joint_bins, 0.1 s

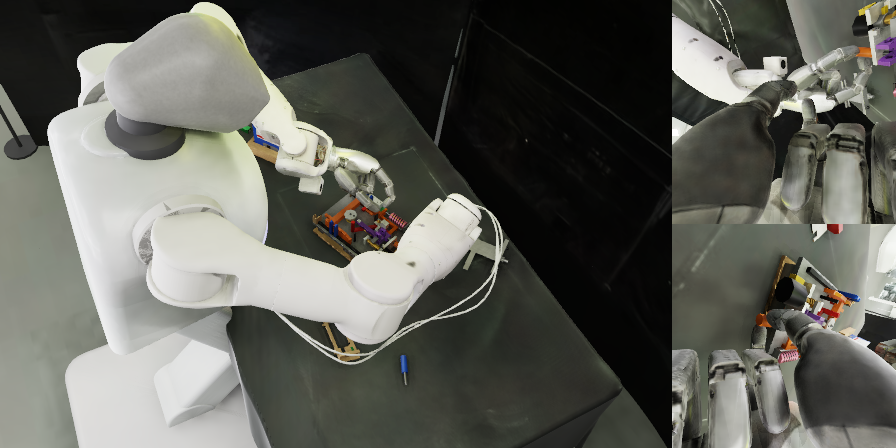R joints 82 -35 -9 63 -82 39 6, 469 -131 59, -54 17 -82, -84 -16 52, 9, tips -44 -87 193, -42 -102 193, -27 -77 97, -8 -80 92, 11 -86 81. L joints 82 -36 -17 108 -43 -42 -22, 425 -76 178, 7 -87 -49, 92 25 -32, 15, tips -45 81 193, -45 104 192, -27 78 98, -5 79 94, 13 85 84. Camera -59 -776 1223, 29 53 -80, 89 -46 1

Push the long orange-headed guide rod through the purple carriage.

128 128 128 128 128 128 127 0 128 128 128 128 128 128 128 128 128 128 128 128 128 128 128 128 128 128 128 128 128 128 46 128 128 128 128 128 128 128 128 128 128 128 128 128 128 128
